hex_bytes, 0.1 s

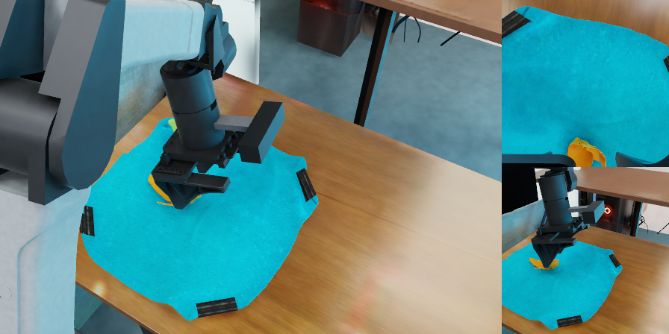R -88 565 431, 16 97 -18, -35 -12 -93, 74. Camera 610, 0 77 63, 100 0 0

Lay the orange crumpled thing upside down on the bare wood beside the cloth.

7FC802820800800800000
